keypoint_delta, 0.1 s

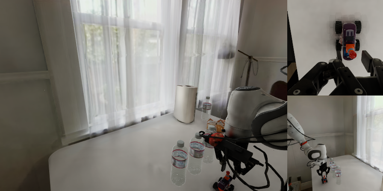R 332 459 442, 0 100 0, -55 -1 84, 40. Camera 536, 0 29 96, 100 1 0

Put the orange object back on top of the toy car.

R500457500514500479487499520
